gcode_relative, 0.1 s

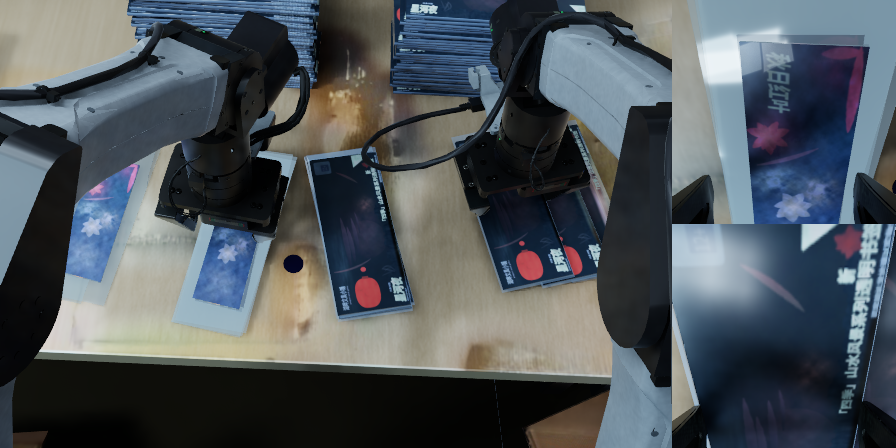R 400 -217 24, 2 -12 -99, 22 -97 12, 74. L 347 82 29, 0 2 -100, -14 -99 -2, 68. Camera -1 -7 714, 46 -3 -89, 3 -100 5

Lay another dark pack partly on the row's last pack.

T1 G91 G1 X-0.2 Y-0.3 Z0.1 A0.0 B0.0 C0.0 S68.8
T2 G91 G1 X0.0 Y-0.4 Z-0.4
